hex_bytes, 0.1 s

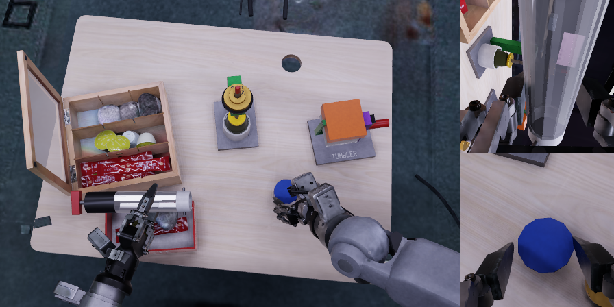R 124 1108 243, -30 82 49, 86 1 51, 60. L -142 968 211, 35 14 93, -8 -98 18, 40. Camera 1165, 0 96 29, 100 0 0

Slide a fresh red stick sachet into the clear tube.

87578C7FE87B81E7889717F27D278F8087FB805FFF
